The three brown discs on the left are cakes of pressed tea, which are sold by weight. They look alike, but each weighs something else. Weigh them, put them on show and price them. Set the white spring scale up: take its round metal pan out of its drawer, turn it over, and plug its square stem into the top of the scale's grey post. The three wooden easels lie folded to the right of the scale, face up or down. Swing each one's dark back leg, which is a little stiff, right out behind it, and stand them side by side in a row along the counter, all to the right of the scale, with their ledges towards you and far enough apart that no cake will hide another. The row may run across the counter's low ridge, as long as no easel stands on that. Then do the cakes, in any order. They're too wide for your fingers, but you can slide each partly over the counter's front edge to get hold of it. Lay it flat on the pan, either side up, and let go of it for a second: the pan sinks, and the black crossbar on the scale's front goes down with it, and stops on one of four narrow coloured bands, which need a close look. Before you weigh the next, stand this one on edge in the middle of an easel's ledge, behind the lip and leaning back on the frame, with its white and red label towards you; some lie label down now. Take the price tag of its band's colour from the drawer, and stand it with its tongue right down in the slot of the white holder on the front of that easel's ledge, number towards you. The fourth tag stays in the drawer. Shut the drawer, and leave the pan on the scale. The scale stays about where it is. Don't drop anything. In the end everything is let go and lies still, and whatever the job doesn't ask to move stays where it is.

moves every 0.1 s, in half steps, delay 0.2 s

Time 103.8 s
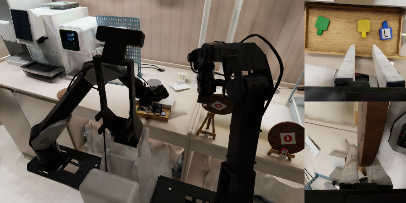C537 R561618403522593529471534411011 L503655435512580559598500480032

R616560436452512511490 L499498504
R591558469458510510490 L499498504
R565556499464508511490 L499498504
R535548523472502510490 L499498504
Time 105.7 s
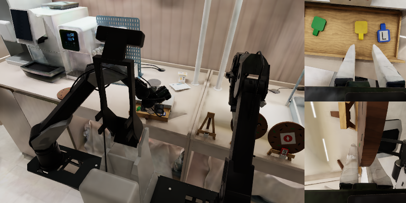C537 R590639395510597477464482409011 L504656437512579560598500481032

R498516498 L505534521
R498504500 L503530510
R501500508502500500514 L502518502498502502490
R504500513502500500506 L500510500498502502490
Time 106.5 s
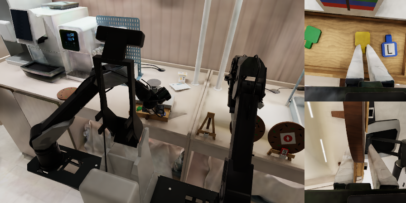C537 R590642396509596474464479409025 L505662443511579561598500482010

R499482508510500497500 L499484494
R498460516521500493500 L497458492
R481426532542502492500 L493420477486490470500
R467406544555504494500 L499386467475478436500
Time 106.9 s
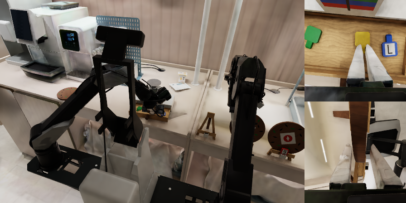C537 R591641397510597476464481409030 L505661442510579560598502482009

R428422550562502519500 L491374462464472416500
R401448552563500541500 L485382465457468407500
R392468549557496551505 L480392469449472406500
R390474549555490552505 L482396471447476407500
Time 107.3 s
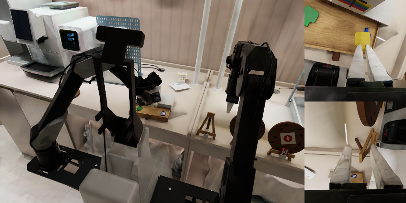C537 R581625407503599514461514409030 L505642435539580546590456501009

R390470549553484554505 L484398486442484411500
R390470547551478554500 L489404490440494412500
R388470548547472553500 L493412509441504421500
R386470548545466553500 L497422518440514427500
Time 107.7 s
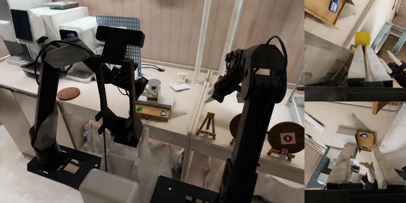C537 R559618417465580548459533415035 L504622428580555522544420540009

R384470550543460551505 L505434535442526439500
R384476550541454548505 L510444544447536450500
R384478548538448544506 L510460546462532468500
R388478546537446540500 L509470538479526481500
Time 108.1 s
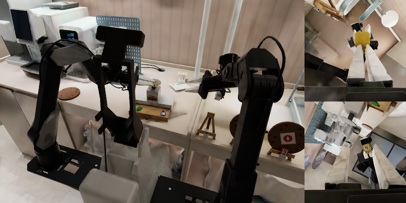C537 R537608427428542555465547419039 L505606430599514491516432572009

R415484540528456528500 L505482521491514491500
R439488532522468517500 L503490510
R469496518509484507500 L500496502
R489496508506494503500
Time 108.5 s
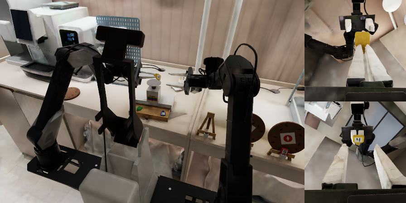C537 R518604434406512533479556420043 L506601435597500476520442579009

hold
hold
hold
hold
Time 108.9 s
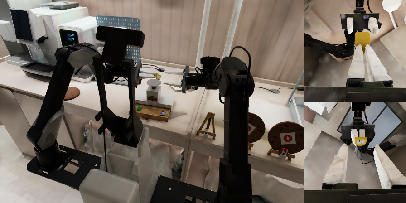C537 R516604436405509530481558421043 L506601435597500475520441579009

R479500503500502500500
R459500506
R451502505502500498495
R459504504500500500495
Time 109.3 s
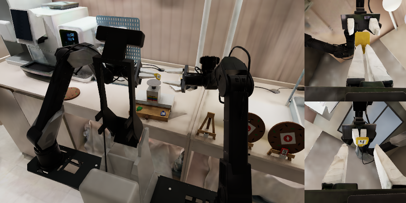C537 R514603436405508530480558421043 L506601435597500475520441578009

R479506505498500500477
R492504503500500500480
R500504502500500500489
R502504502500500500495
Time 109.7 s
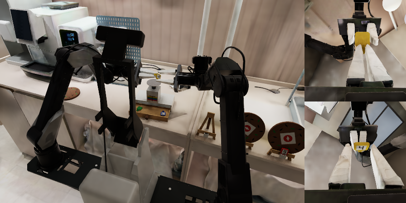C537 R507603437405508530480558421028 L506601436597500475520441578009

R500504502500500500495
R500504502500500500495
R500504500500500500505 L500502500498500500516
L500500500500500500516
L502500500500500500511
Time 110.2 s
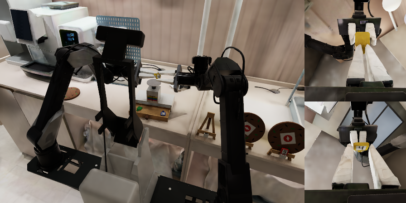C537 R507603437405508530480559421025 L506601436597500475520441578011

hold
hold
hold
hold
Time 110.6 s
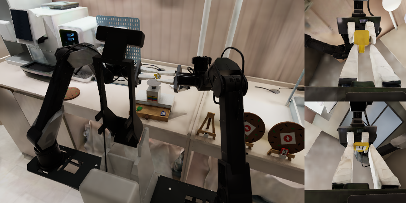C537 R507603437405508530480558421025 L506601436597500475520441578024

L475504506
L450506513502498500500
R524508487512510490500 L411520540524482503500
R546518476523520481500 L388530561544468504500
R584530450537532465500 L374542573551460511508
R613540434548540450500 L374550577556458516508
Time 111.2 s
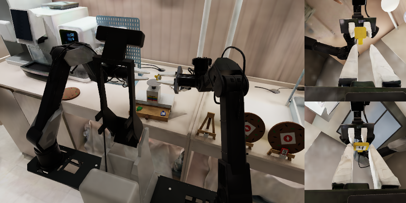C537 R509605436407511534480564426025 L496604440598503481516432572024

R629548420543540438500 L374550577555462524509
R629550416539538429500 L372550576554464530506
R629550416529532423500 L372550576551468538508
R628552413524526421500 L372550574551472542505
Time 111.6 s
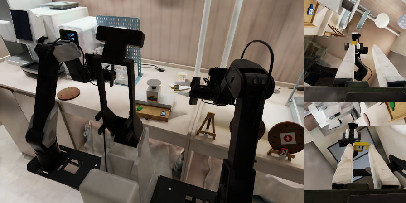C537 R531613425427527563496590457025 L472615455598517511512410541034

R629552416514520417500 L372550576546478547507
R627554415504518414500 L371548578545480551505
R629550416494514414500 L371548578541486554508
R627550415486508415500 L372552574534492558505
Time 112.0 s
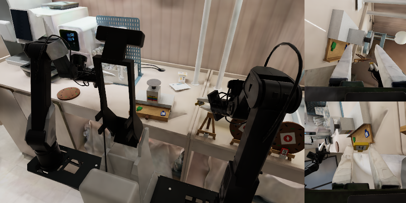C537 R557623410462548579545584470025 L448625469585538536536407510043

R629550418476502418500 L372552576528496561507
R627550417467498420500 L372552576525500562505
R618552428464494430500 L372552576519506563508
R606554439462494442500 L372554576513510565505
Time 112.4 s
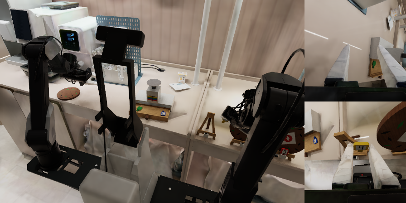C537 R583633395501568573585538464025 L423636483563558551572431490051

R565558473474498470500 L372554576507516564507
R528560504489500492500 L372554576503520561505
R506538511 L380550572498522554507
R500518502 L390546565495524550505
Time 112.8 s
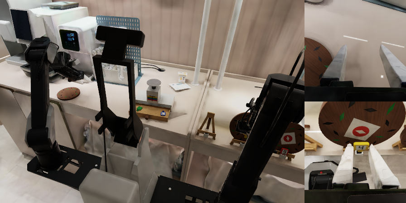C537 R600643386525576560593499463025 L399647497537577552593471476059

R498502500 L424530548495516534500
L451518533497510520500
L477506517499504508500
L491500507
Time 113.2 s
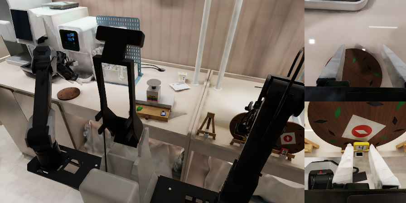C537 R601647387524578558593500463025 L381654507520587545593498463065

L496500501
L496498501
L496498501
hold
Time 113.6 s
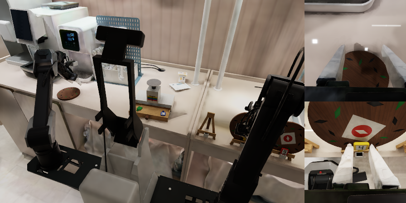C537 R601647387524578558593500463025 L380655509519587545592499462065

hold
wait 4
R497512493 L500518500
R494526487500500502500 L502538502
R494534485 L502550500
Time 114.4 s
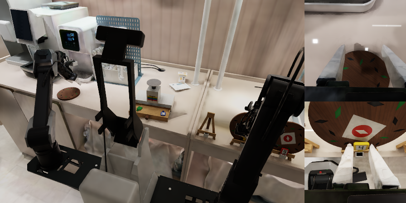C537 R601647387524577559593500463025 L379655509519587545593500462065

R494536485 L502552500
R499520492 L495532479493502503500
R499512494 L488512460487502506500
R499510496496502501518 L479504438475500508500
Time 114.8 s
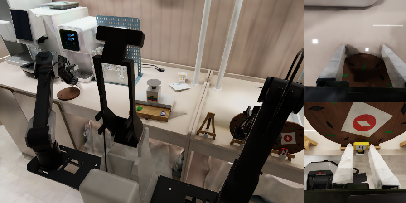C537 R600651386524576560593500463025 L379663509518587545593500462065

R499510496495502503518 L472502429466498511500
R499508496498500502512 L476502440477498507500
R500504498 L482502455492500503500
R496486487 L490502472
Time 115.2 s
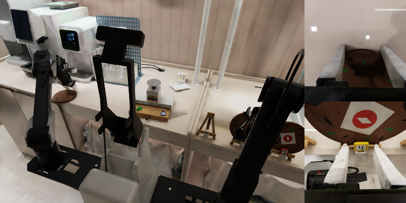C537 R600652385524577559593500463041 L375663499513594531592500462065

R491470477 L494502483
R490460472 L502480500
R492462475 L505456507
R496476485 L473446490509472481500
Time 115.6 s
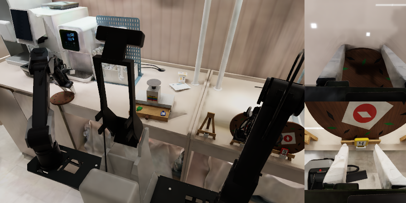C537 R598649382523578558593500463042 L373663495512595529592500462065

R501488496 L438448471520446462500
R502496502 L400464425521426442493
L387478403524418433493
L407498391521420422490
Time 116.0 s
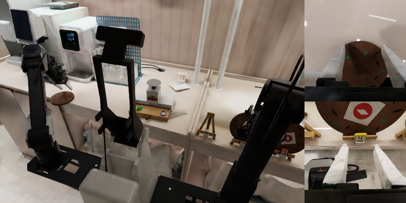C537 R597645379524577559593500463042 L367655492521589539597484484064

L429510391521424414493
L469526405518436416491
L503536422516446417494
L536538447512464429493
